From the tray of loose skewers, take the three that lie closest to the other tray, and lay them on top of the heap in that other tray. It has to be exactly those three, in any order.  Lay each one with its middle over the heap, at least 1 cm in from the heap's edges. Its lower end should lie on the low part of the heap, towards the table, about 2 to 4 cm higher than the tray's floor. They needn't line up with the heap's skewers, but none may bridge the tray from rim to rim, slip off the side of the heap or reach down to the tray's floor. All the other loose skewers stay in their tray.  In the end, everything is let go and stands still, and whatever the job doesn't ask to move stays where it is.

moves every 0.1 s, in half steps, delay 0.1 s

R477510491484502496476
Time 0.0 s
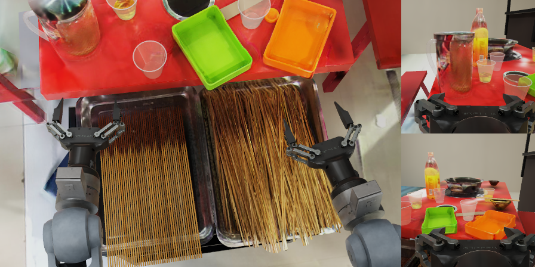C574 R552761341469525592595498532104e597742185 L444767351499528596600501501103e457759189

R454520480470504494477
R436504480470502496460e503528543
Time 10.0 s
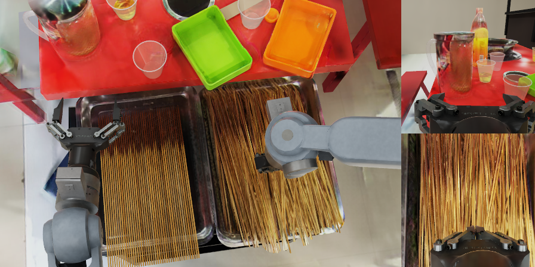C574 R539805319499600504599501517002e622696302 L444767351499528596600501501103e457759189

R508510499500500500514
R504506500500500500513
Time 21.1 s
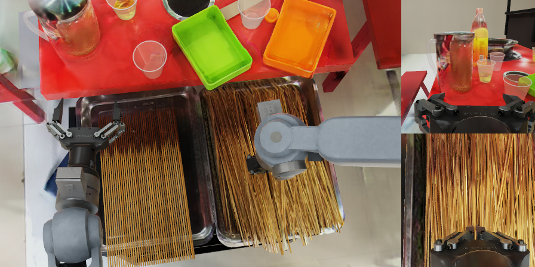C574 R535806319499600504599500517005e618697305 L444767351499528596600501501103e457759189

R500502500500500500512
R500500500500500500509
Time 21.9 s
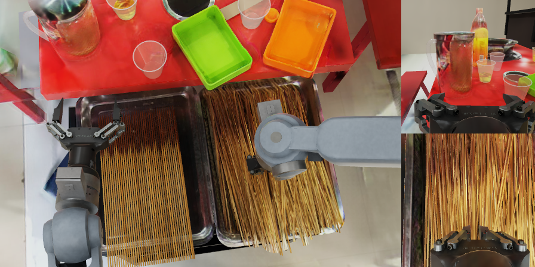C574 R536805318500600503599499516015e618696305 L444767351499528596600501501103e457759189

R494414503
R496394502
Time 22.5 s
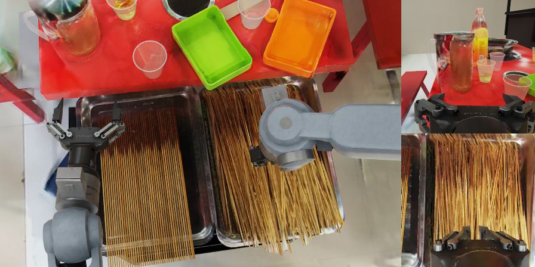C574 R535789319499600504599500517015e621689304 L444767351499528596600501501103e457759189

hold
hold
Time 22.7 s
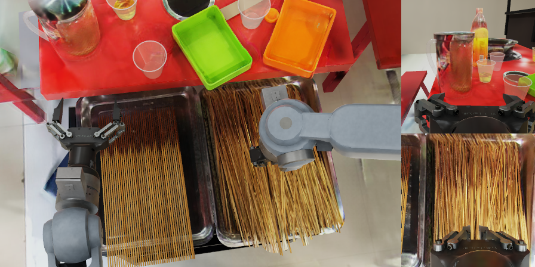C574 R535789319499600504599500517015e621689304 L444767351499528596600501501103e457759189

hold
hold
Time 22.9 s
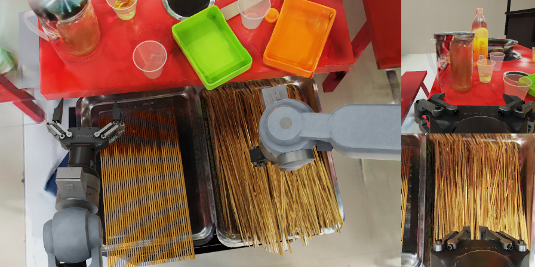C574 R535789319499600504599500517015e621689304 L444767351499528596600501501103e457759189

hold
hold
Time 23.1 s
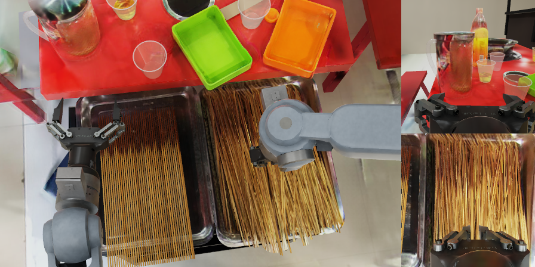C574 R535789319499600504599500517015e621689304 L444767351499528596600501501103e457759189

hold
hold
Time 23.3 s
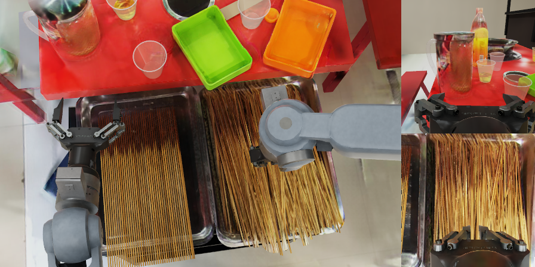C574 R535789319499600504599500517015e621689304 L444767351499528596600501501103e457759189

hold
hold
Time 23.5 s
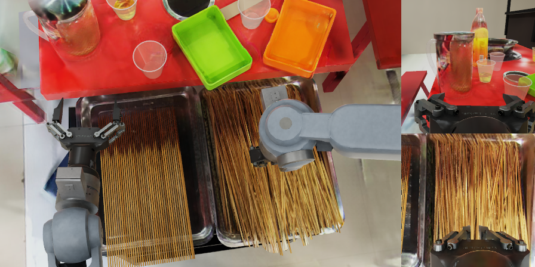C574 R535789319499600504599500517015e621689304 L444767351499528596600501501103e457759189

done
